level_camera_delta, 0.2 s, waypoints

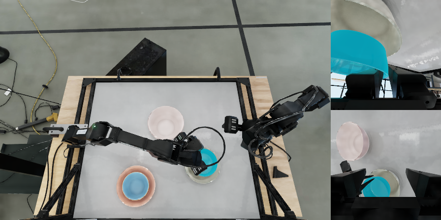R 268 763 271, -42 86 28, 90 43 1, 78. L 142 892 203, 64 71 29, -48 8 87, 8. Camera 1008, -1 91 42, 100 1 0

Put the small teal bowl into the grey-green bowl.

R500500500500500500501 L503511499500500500492
